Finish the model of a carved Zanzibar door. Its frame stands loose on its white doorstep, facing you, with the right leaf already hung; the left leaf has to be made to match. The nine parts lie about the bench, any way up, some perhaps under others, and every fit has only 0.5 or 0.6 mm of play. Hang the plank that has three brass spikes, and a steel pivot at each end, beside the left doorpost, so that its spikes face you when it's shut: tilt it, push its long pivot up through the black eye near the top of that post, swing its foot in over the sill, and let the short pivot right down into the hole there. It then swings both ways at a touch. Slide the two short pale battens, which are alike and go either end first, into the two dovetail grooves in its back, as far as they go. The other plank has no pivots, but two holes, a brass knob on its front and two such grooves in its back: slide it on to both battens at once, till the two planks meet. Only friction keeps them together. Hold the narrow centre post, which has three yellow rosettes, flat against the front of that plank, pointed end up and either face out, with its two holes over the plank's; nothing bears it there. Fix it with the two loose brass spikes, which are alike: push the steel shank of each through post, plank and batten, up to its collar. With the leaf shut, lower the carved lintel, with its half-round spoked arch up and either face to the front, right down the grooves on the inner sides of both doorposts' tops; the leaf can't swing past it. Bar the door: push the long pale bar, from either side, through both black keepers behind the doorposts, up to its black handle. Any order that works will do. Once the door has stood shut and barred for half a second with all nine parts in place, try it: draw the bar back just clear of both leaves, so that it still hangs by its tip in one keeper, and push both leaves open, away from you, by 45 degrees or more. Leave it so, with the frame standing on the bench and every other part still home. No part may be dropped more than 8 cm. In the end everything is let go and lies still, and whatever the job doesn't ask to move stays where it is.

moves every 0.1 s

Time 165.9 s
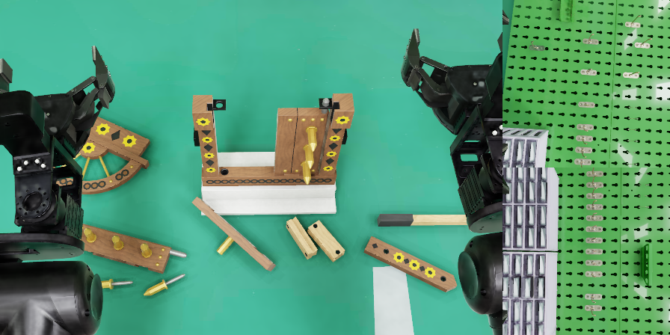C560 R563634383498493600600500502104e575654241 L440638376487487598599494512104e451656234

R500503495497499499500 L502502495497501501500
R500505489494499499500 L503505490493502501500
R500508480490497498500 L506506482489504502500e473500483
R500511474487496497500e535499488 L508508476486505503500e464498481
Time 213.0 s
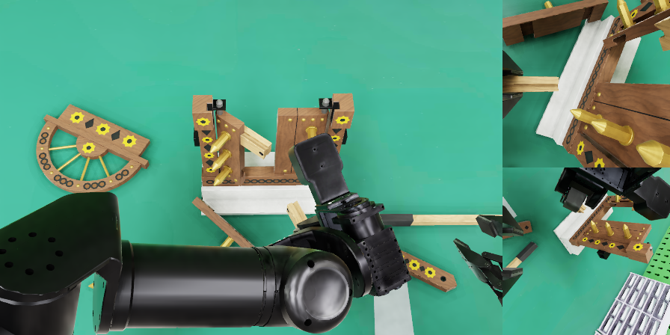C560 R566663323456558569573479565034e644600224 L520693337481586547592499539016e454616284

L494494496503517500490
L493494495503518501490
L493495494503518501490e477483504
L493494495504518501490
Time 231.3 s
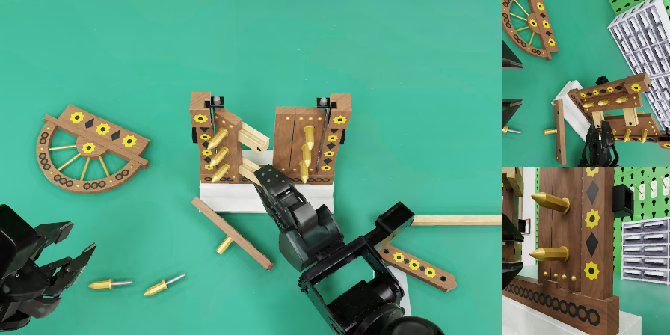C560 R504682355445500584500600500021e584651244 L450663322543557570575521437032e382591219

hold
R499500500501502500490
R499500501501503500490
R499500502
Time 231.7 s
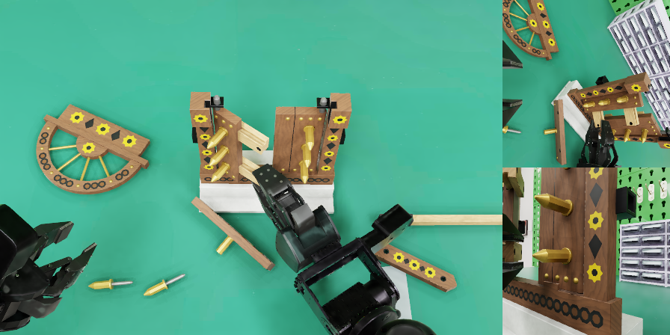C560 R503682355447499585500600502021e583652244 L450663322543557570575521437032e382591219

R499500502e500497507
R499500503e502496508
R499500503
R499500502
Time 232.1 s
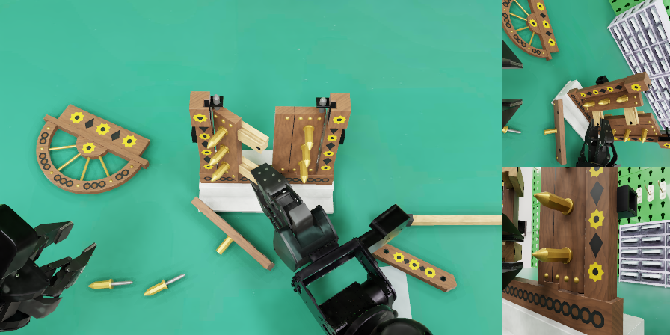C560 R503682355447498585500600502021e583651245 L450663322543557570575521437032e382591219

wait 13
R500500500
R500500500500500500514
R499500500500500500514
R500500500500500500512
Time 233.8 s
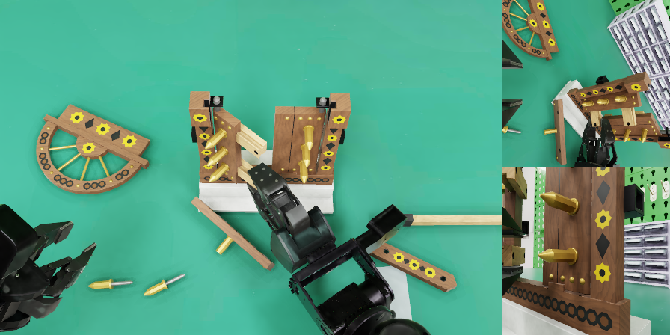C560 R501682355446498584499600502032e583651246 L450663322543557570575521437032e382591219

R504500502
R505501502
R504502502
R503502501
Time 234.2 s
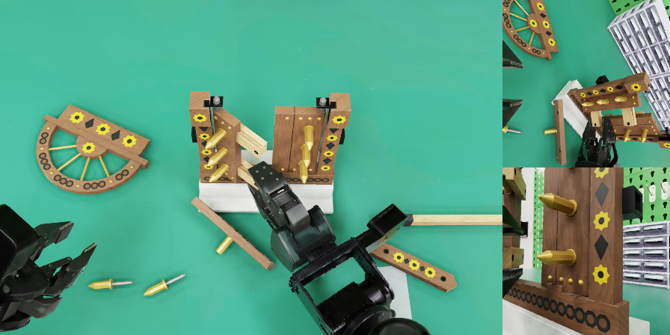C560 R502682355447498585499600502034e583651245 L450663322543557570575521437032e382591219

R505501497
R506501493
R509502486
R510503481
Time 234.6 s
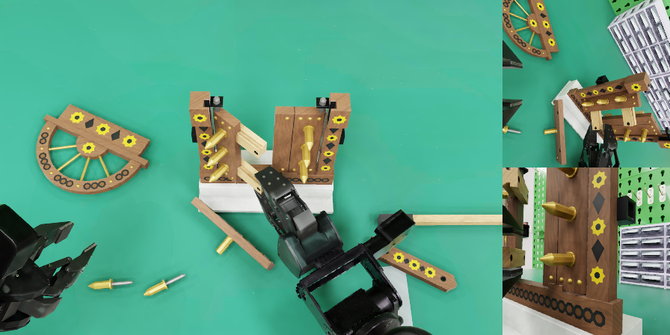C560 R505681352447498585500600503034e586651243 L450663322543557570575521437032e382591219

R510503483500500499500
R507503486500500497500
R504503487500500493494
R502504486501500489494
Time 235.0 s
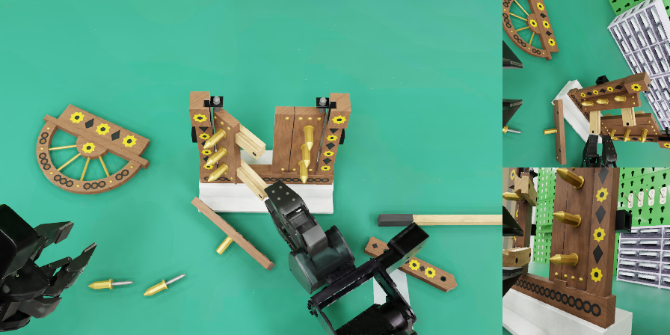C560 R508682347447501585508600504031e591652239 L450663322543557570575521437032e382591219

R499504488502500485495
R497504490503500483500
R495502492503499482500
R495502494503498482500
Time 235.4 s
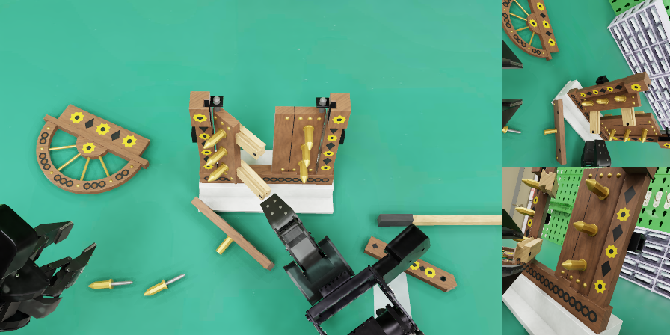C560 R507684343449511585533594508028e594651239 L450663322543557570575521437032e382591219

R496501495503498482500
R496501495503498481500
R495500494503497481500
R495501495503496482500
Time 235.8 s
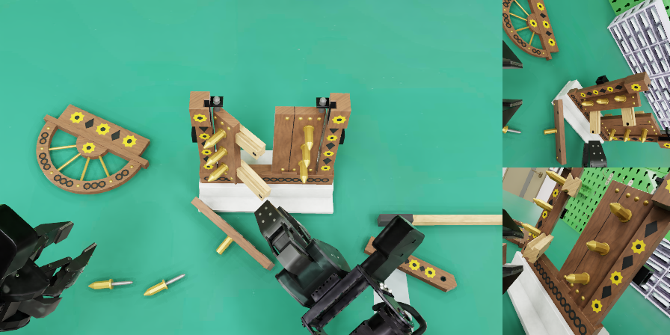C560 R506684341451521585557581513028e597648243 L450663322543557570575521437032e382591219

R495502495503495482500
R496502495503495481500
R496501494502495481500
R495501494502495482500
